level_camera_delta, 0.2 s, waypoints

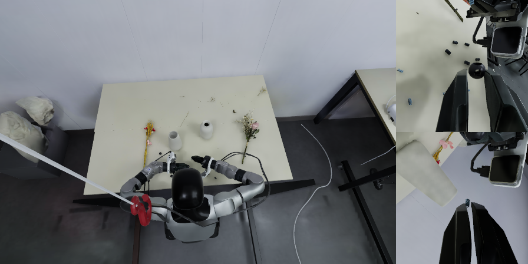R -28 1031 381, -91 16 37, -37 -68 -63, 2. L -65 1074 342, 97 21 10, 20 -53 -82, 14. Camera 1160, 0 89 46, 100 0 0

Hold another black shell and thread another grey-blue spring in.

R499503495502499501498 L515479512492483485486
